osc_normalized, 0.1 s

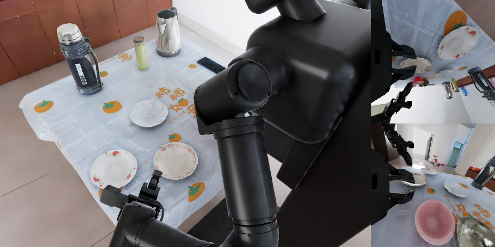R 255 -5 88, 39 76 -52, 7 -59 -81, 24. L 212 290 89, 56 -63 -54, 15 -57 81, 24. Camera -212 527 909, 50 -44 -75, -67 -75 0

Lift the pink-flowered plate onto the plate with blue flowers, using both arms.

[-0.005, 0.035, -0.016, 0.007, 0.002, 0.004, 0.52, -0.007, -0.009, -0.018, -0.005, 0.001, 0.016, 0.52]
